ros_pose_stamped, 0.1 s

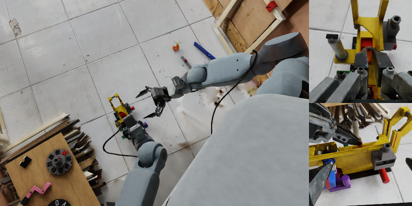R 379 -184 115, 49 75 -45, 84 -54 1, 101. L 402 -113 94, 70 -25 -66, -34 -94 0, 8. Camera 124 44 1181, 19 -26 -95, -80 -60 0
right_pose: {position: {x: 0.3786, y: -0.1844, z: 0.1154}, orientation: {x: -0.747, y: -0.410, z: -0.463, w: 0.245}}
right_gripper: {position: 0.1009}
left_pose: {position: {x: 0.4021, y: -0.1126, z: 0.0941}, orientation: {x: 0.898, y: -0.158, z: 0.404, w: 0.069}}
left_gripper: {position: 0.0083}

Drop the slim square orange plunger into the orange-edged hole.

right_pose: {position: {x: 0.3783, y: -0.1844, z: 0.1151}, orientation: {x: -0.747, y: -0.410, z: -0.463, w: 0.245}}
right_gripper: {position: 0.1014}
left_pose: {position: {x: 0.4013, y: -0.1114, z: 0.0901}, orientation: {x: 0.899, y: -0.159, z: 0.403, w: 0.069}}
left_gripper: {position: 0.0000}
